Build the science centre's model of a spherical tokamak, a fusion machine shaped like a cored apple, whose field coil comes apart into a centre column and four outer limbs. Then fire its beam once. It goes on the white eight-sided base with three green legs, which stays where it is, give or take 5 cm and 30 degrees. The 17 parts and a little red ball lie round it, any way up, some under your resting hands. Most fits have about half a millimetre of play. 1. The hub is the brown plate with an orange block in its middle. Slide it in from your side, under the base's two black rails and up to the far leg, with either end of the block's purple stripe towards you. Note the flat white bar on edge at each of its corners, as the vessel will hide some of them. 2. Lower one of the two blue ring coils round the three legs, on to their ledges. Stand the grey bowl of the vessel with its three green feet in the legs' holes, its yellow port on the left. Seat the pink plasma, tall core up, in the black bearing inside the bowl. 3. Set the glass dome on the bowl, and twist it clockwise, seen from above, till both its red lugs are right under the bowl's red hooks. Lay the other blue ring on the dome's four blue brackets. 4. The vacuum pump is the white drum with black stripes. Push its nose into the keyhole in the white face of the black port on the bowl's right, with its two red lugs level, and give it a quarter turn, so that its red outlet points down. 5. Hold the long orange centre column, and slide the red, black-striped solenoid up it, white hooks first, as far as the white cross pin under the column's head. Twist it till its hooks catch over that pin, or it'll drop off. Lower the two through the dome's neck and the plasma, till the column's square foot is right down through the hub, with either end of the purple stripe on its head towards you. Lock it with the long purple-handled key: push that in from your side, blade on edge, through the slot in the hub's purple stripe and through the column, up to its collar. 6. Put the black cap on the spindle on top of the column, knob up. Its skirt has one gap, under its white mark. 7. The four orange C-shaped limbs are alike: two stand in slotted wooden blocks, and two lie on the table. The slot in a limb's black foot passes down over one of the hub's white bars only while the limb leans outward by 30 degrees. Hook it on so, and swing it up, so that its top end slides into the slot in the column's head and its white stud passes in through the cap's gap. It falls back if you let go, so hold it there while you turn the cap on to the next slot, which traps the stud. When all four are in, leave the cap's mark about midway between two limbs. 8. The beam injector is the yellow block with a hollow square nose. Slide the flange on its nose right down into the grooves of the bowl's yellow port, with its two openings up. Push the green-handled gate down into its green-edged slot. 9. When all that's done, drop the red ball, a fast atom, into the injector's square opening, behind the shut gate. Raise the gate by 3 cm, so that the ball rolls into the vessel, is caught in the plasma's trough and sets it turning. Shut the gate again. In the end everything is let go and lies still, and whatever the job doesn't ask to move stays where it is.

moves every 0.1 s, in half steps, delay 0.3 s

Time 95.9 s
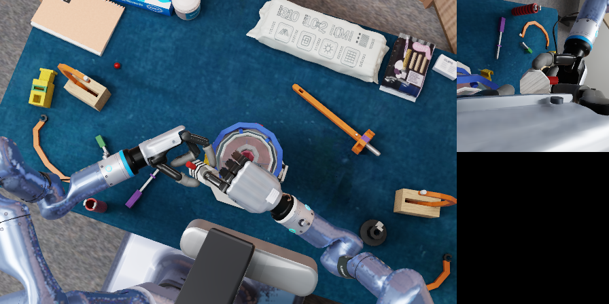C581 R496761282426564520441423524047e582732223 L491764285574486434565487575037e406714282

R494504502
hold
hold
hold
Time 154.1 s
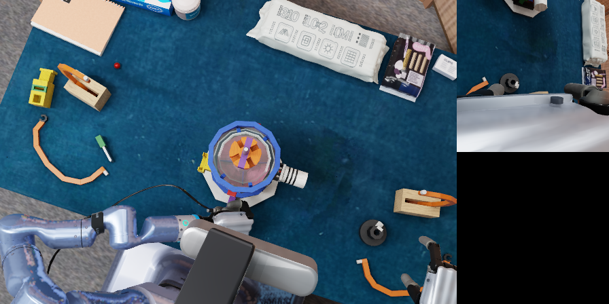C581 R597769241464576555529453584074e593703164 L504830269488594533594521474014e397768252

L499500504e500492513
hold
hold
hold
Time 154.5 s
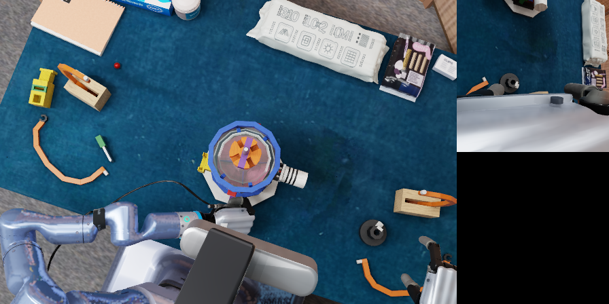C581 R597769241464576555529453584074e593703164 L504830270488594531594521474014e398767254

R501516504497502503471 L499500503500500500522
R503532508494506506471 L501500502500500500522
R503570514489510517488 L502494499500500500512
R501596521485514524500 L502486493500500500505
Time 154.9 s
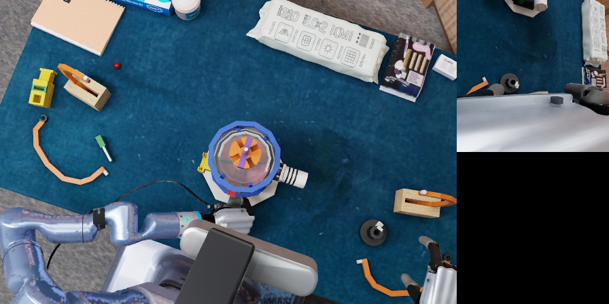C581 R597769241464576555529454584069e593704164 L504830270488594532594521474015e398767255

R504612524482516527500 L504466486
R505614526482518527500 L506452481
R506616523482518527500 L470456479481492487500
R504616524482518527500 L428470480466486480500
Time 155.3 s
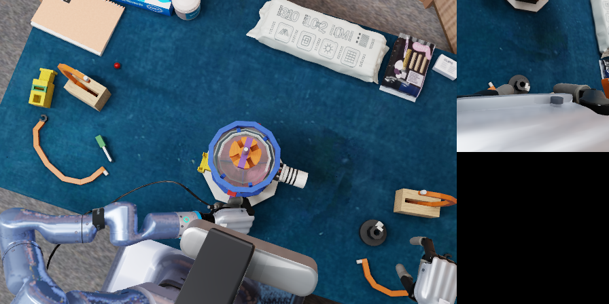C581 R598785244459576551542466584049e595712166 L504828270487593533594522474025e397766254

R504612524484518527500 L411476473461482484500
R502608525484516527500 L422464457459482484500
R502578518487512519500 L430458454459480484500
R500548513493506511500 L431462460458478487500
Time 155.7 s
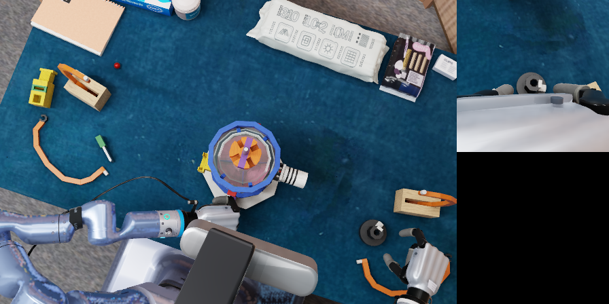C581 R599809249451573547558486581049e598725173 L494821268494598518597510479025e386758254

R500522506498502505500 L437462469458476489500
R499506503 L437462477463474489500
L439460487465472489500
L439460493465468489500
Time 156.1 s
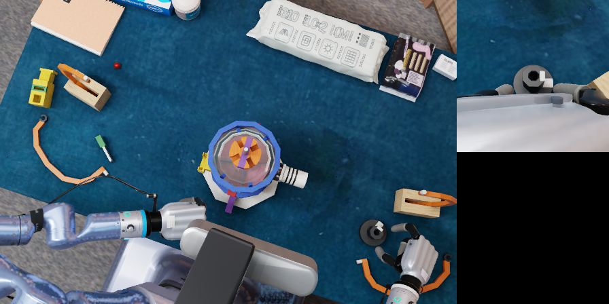C581 R599823251446571546564499577049e597733178 L479813261503599488600496494025e374739253

L441458505467466490500
L439458512469464489500
L437454526475460489500
L434454535477458489500
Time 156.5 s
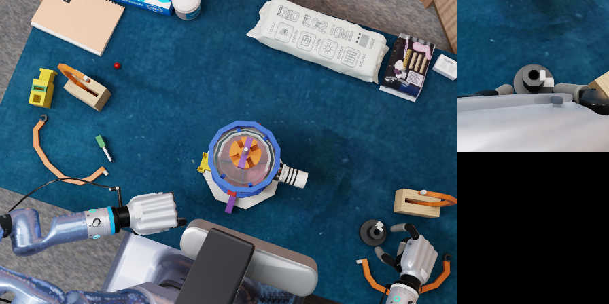C581 R599823252446571546564500577049e597733178 L466804260516593466598490518025e369722250

L432450542480458486500
L426450550485456486500
L422450556490456489500
L423448558494458489500
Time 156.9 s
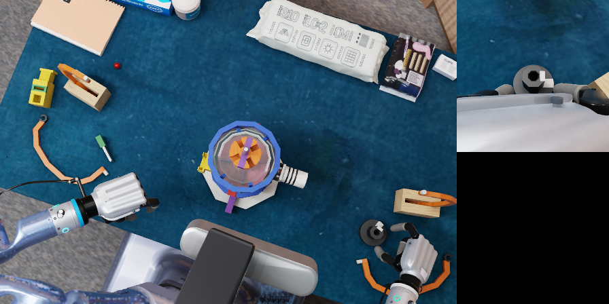C581 R599823252446570546564500577049e597733178 L453794267535583457587487547026e367708243

L424446562501462489500
L424444564504464488500
L423444564509466489500
L422444562511466490500
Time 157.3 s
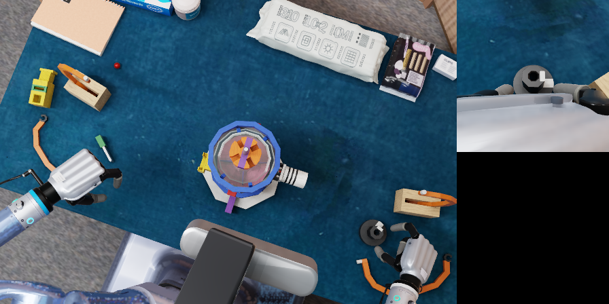C581 R599823252446570546564500577049e597733178 L437783278554577466568484572026e368698236

L424444564514468491500
L424446564516472490500
L432454561518478492500
L439464557519480494500
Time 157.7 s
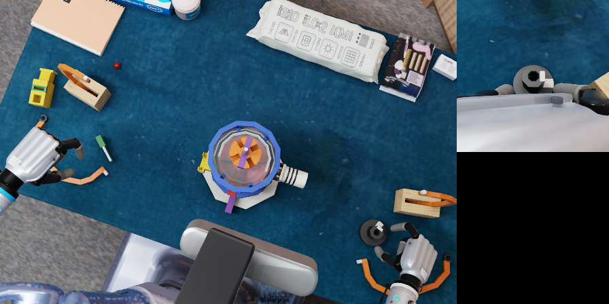C581 R599823252446570546564500577049e597733178 L422772291567573486547474585026e369693232

L461476541513486494500
L475484525507492496500e498508507
L489492512503496497500
L494502502
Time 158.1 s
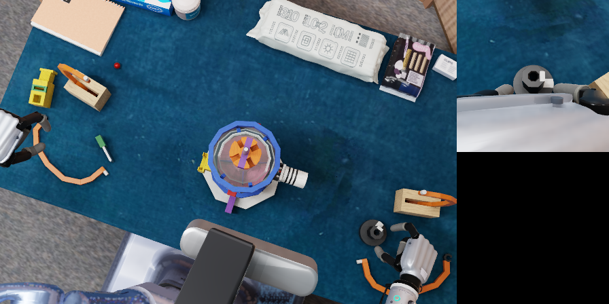C581 R599823252446570546564500577049e597733178 L409763303571570505532462587026e368693230

L497504499
hold
hold
hold
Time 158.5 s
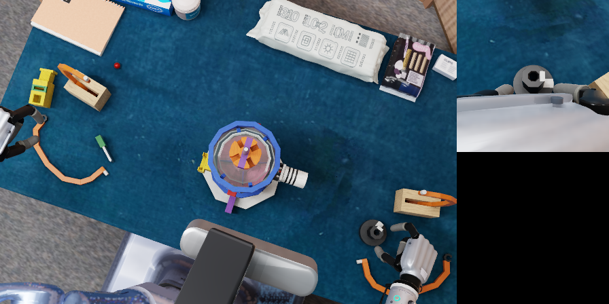C581 R599823252446570546564500577049e597733178 L407761305572569509529459586026e368694231

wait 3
R494510506
R487518513
R486518513
R491514511
R496510508
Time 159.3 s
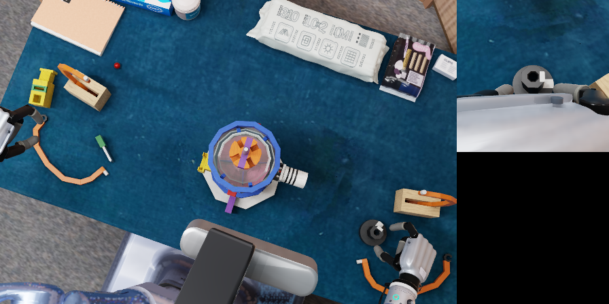C581 R598825253445570545564500577049e597735179 L406762305572569509529459587026e368694231

R496508506
R496508506
R494510506
R494510506
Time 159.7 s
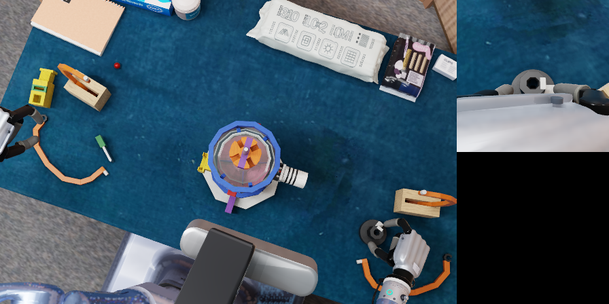C581 R596827255445570545564500577049e596738180 L406762305572569509529459587026e368694231

R496508506
R499502503
hold
hold
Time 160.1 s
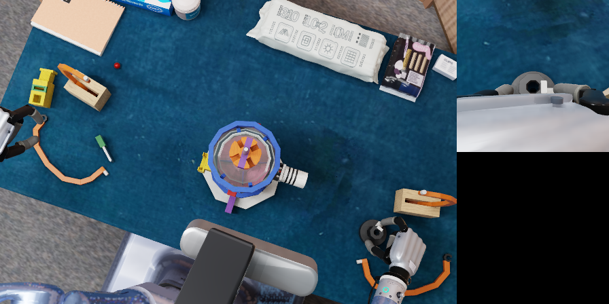C581 R595829256445570545564500577049e596740181 L406762305572569509529459587026e368694231

hold
R500500500500502500460
R500500500500502500460
R498500501500500500473
R498500501500500500473
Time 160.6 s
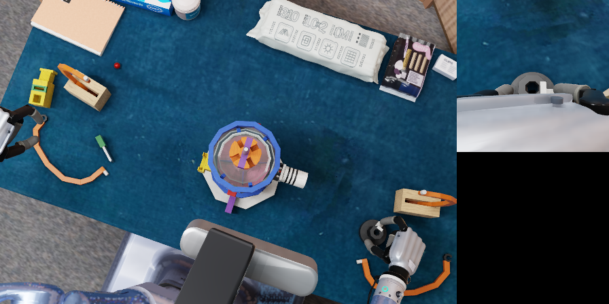C581 R595829256446571546564500577040e595741181 L406762305572569509529459587026e368694231

R500500500500500500473
R500494500
R500486500
R498466505500498500490
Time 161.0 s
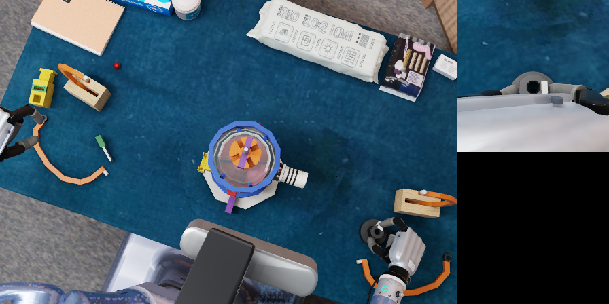C581 R595829256446571546565500576031e596740181 L406762305572569509529459587026e368694231

R494448508500496500490
R471432527500486500490
R451426542500478500490
R440420552502474499490
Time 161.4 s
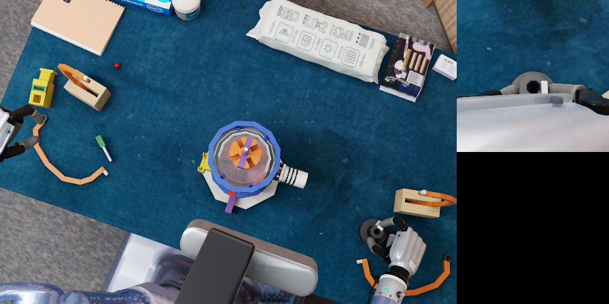C581 R593823257445570545563500578031e597735182 L406762305572569509529459587026e368694231

R441422550500474500490
R440420548500472500490
R440420548499472498490
R441422550500472500490
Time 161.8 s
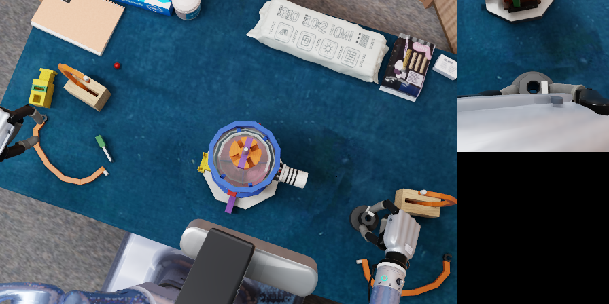C581 R582807266438570535549500587031e598721187 L406762305572569509529459587026e368694231

R439422550500472500490
R438422548499474498490
R436422549500472500490
R438422548500472500490
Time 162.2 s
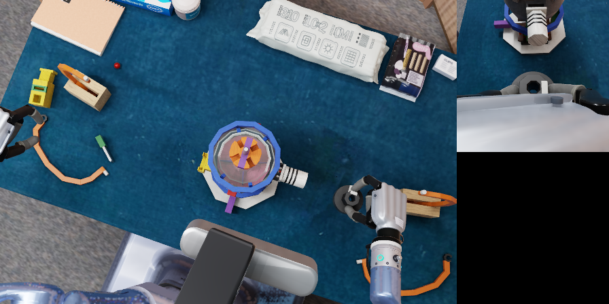C581 R571793275433570523532500595031e596707192 L406762305572569509529459587026e368694231

R442422547501472497490
R441420550500472500490
R441422550499472498490
R438424547501472497490
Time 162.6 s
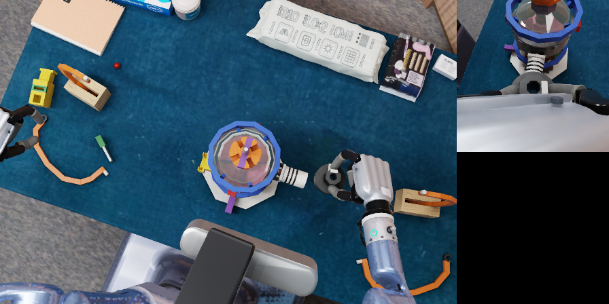C581 R557777285429570509513500599031e590694195 L406762305572569509529459587026e368694231

R432426542501470497490
R421438533501466497490
R409450525499464498490
R401474506498464501490
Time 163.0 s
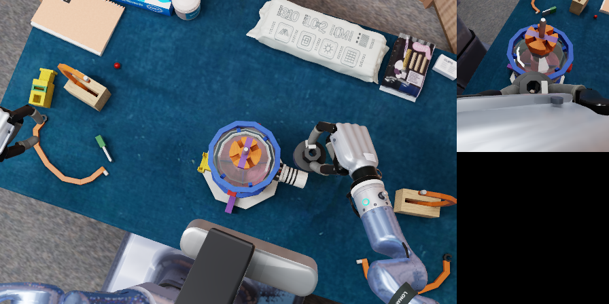C581 R542758296429570493490500599031e588691199 L406762305572569509529459587026e368694231

R394488494500464500490
R409504487498470501490
R427510491500476500490
R463516496500488500490
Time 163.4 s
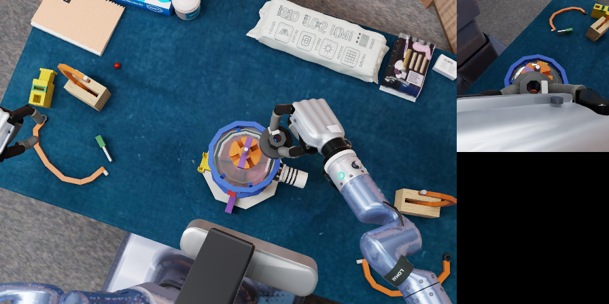C581 R522752298434571474464500593031e589699206 L406762305572569509529459587026e368694231

R489514499
R503508501
R503504501
hold
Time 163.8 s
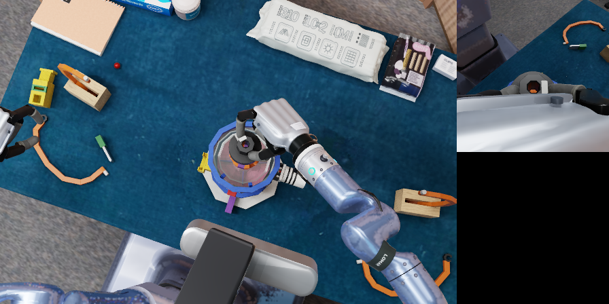C581 R512754297437570467454500589031e588704212 L406762305572569509529459587026e368694231

hold
R503504501
R503508501
R502518499
R504526499503500501490
R501528497
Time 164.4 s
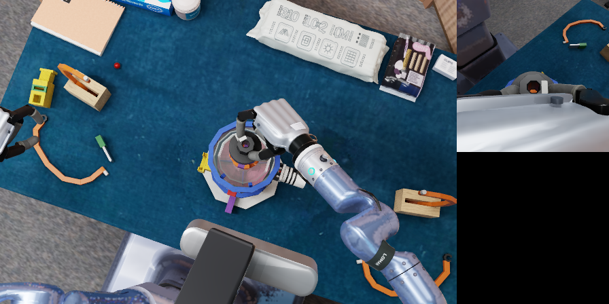C581 R512755297437571468454500589031e588705212 L406762305572569509529459587026e368694231

R500524500
R500522500
R502522499
R500514500
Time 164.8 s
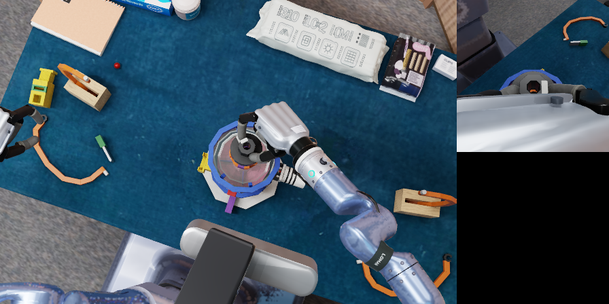C581 R513760297437571468454499589032e589708212 L406762305572569509529459587026e368694231

R500512500
R500514500
R500516500
R500514500
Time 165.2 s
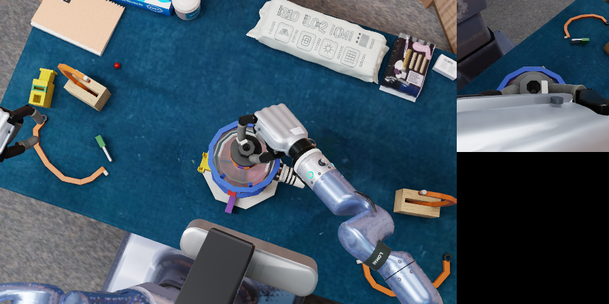C581 R513764297437571468454499589032e589710212 L406762305572569509529459587026e368694231

R500512500
R502510499
R500506500
hold
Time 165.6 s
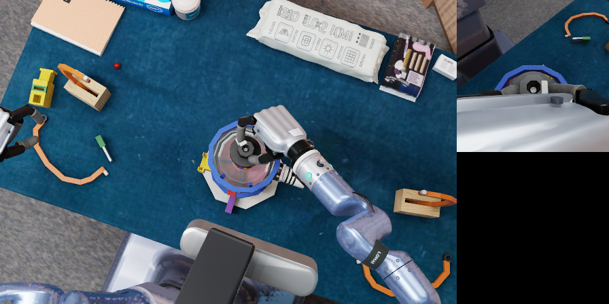C581 R513766297437571468454499589032e589712213 L406762305572569509529459587026e368694231

hold
hold
hold
R499502498500500500521 L502500512499500504494
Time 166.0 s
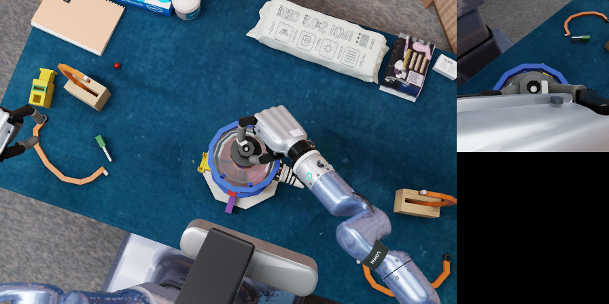C581 R513767297436570469455498589032e590712213 L406762305572569509529459587026e368694231

R500502500500500500521 L502502525501500508494
R504496501500500500516 L509502556499502517500
R510488505500500500505 L512502580500504523500
R523476513 L518502602500506532500
R533466516 L516508615498504537500
R563474498506512498500 L514520616498506543500
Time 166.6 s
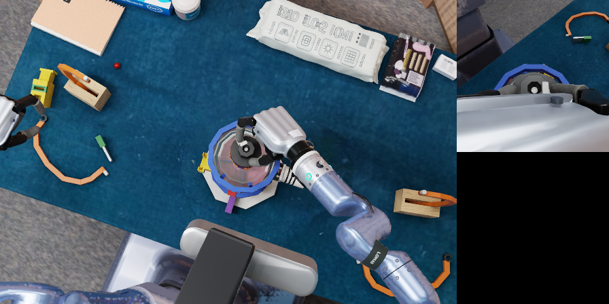C581 R513767297437571468454499589040e590713212 L407763313566575508532463587026e370693235

R586490475511522496500 L510536611499506547500
R601504461515528493500 L499562591497506547500
R602506459517530494500 L494578570495506548500
R603506456518528492500 L484584548495502542500
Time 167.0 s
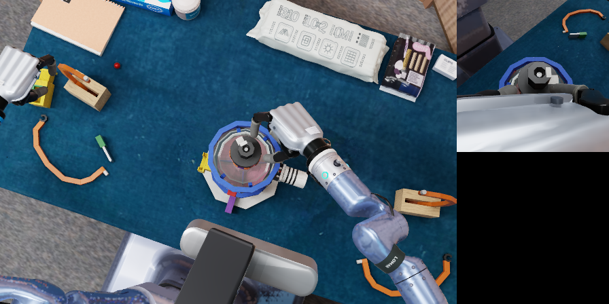C581 R525762296436573475460496592040e593712204 L409769338538593504545478587026e374693247

R603506456518530492500 L483584531495502535500
R601506455517530494500 L487562519496502525500
R603506454517530494500 L494536513497500516500
R603506454518530492500 L492514509501500508500
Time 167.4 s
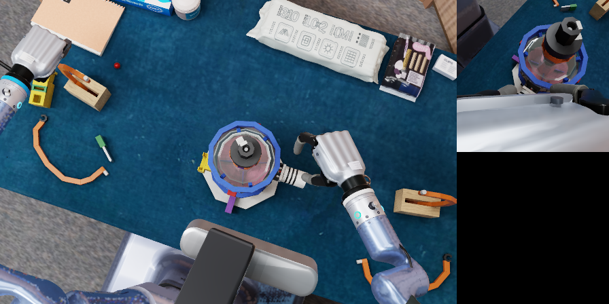C581 R543764288437577495477487596040e596706186 L407784349510599502552494585026e376699256

R600504453518528492500 L498506501
R596504446516528492500 L494500500
R592506441516528492500 L496500501
R582506432517526494500 L496500501
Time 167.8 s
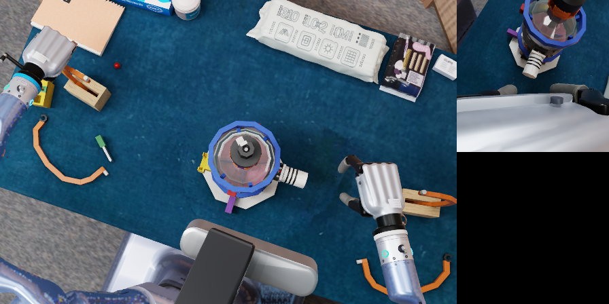C581 R564766278442580518496476597040e595707168 L406791351500600500553500585026e378704260

R577506423515526493500 L496500501
R570506413514526491500
R561504405515524493500
R551506413511520494500
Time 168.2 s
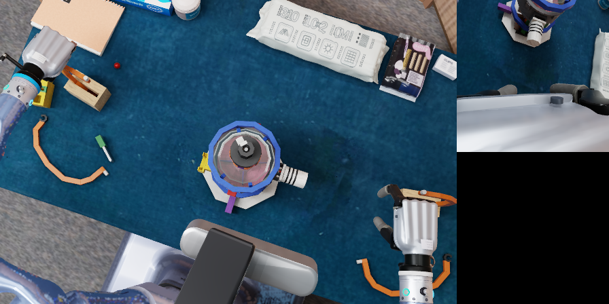C581 R582767265451579537513465593040e590710153 L406791351500600500553500585026e378704260

R544504424509516495500
R529500448508510497500
R520500466505508496500
R509498484
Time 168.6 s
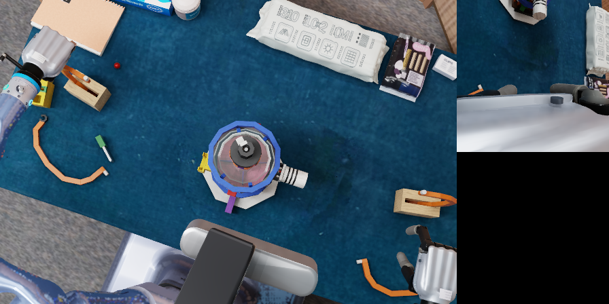C581 R593768247461577550526457586040e583711141 L406791351500600500553500585026e378704260

R506500494
hold
hold
hold
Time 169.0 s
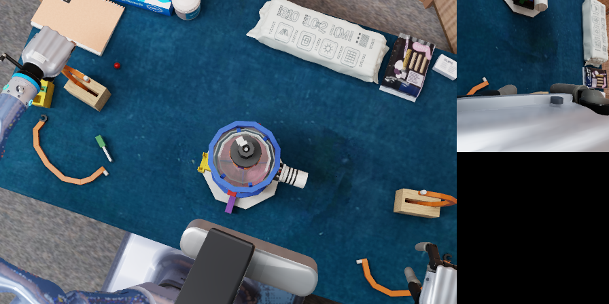C581 R596769241465576554529454584040e580711138 L406791351500600500553500585026e378704260

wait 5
L500514500
L500524500
L499526498
L498520501
L498516501
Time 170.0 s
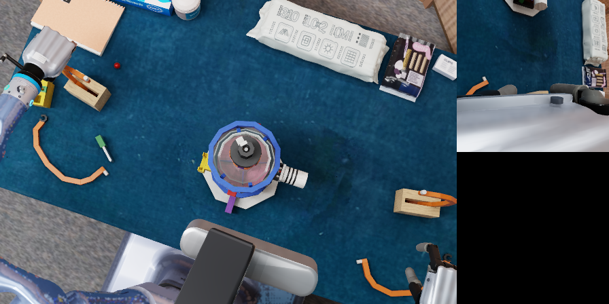C581 R597769241465576555529453584040e580711138 L406792351500600500553500585026e378705261

L498510501
L498508501
L500512500
L500514500
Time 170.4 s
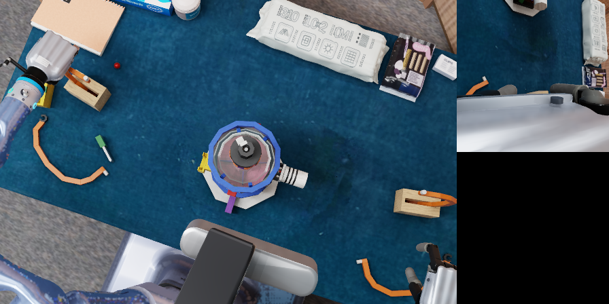C581 R597769241465576555529453584040e580711138 L406797351500600500553500585026e377709262

L500512500
L498504501
L497504499
L497504499
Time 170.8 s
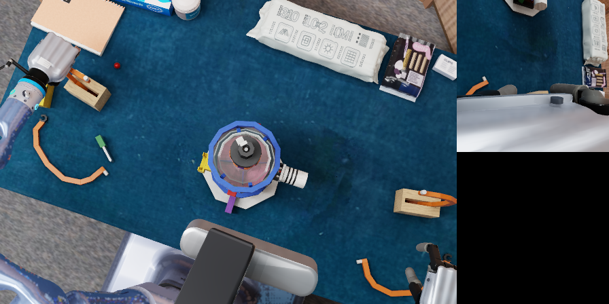C581 R597769241465576555529453584040e580711138 L406799351500600500553500585026e377711262

L499504498
L499502498
L499502496
L501502497
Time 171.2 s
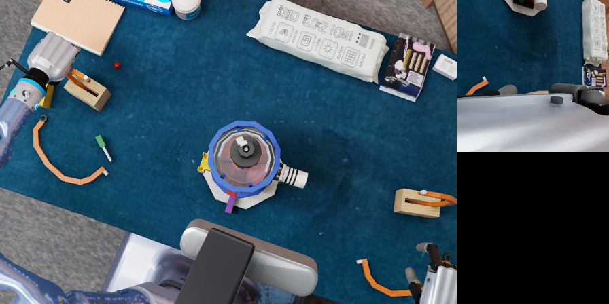C581 R597769241465576555529453584040e580711138 L406799351500600501553499585026e377711262

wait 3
L499502498498500501477
L499502498498500501477
L499502498500500500495
L499502498500500500495
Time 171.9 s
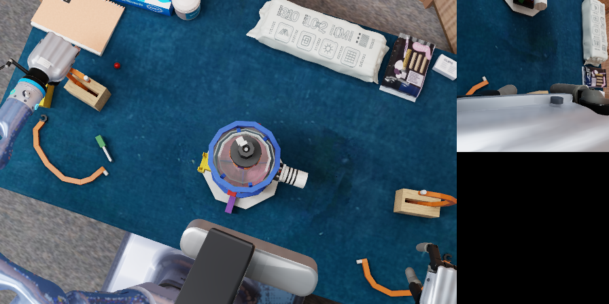C581 R597769241465576555529453584040e580711138 L406799351500600500553500585017e377711262

L500502500500500500495
L500494500
L500488500
L500468500
L501448504
L509430508501500497495
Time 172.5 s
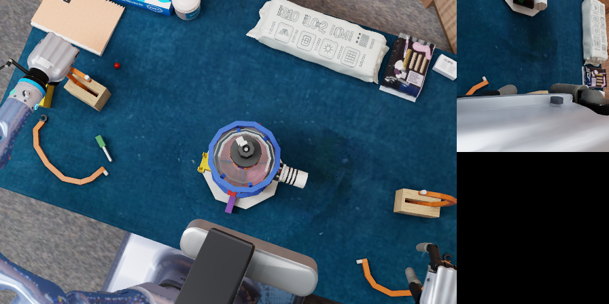C581 R597769241465576555529453584040e580711138 L406799350499600499553501585009e377709262

L518420509501502496495
L564446508497514491495
L608480506490524484495
L627498507487528481495
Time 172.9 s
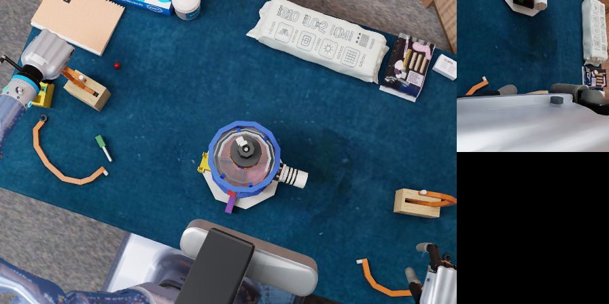C581 R597769241465576555529453584040e580711138 L405790349500600497552503585009e378703261

L623502507485528482495
L618512500484528484495
L614514501487528486494
L619510502485528482494
